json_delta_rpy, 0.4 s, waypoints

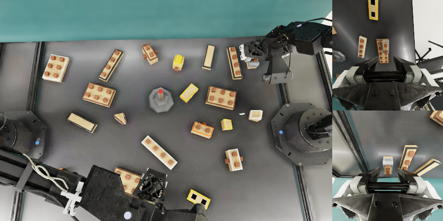R 275 -338 38, 25 1 -97, -6 100 0, 51. L -178 37 131, 1 4 -100, -93 36 1, 50. Camera -120 -7 704, 29 -2 -96, -3 -100 1

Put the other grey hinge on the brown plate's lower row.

{"right": {"position": {"x": -2.6, "y": -2.1, "z": -9.5}, "rotation": {"roll": -0.2, "pitch": 0.6, "yaw": -0.4}, "grip": 0.83}, "left": {"position": {"x": 2.2, "y": 1.1, "z": -5.0}, "rotation": {"roll": 0.8, "pitch": -0.4, "yaw": 0.2}, "grip": 0.83}}
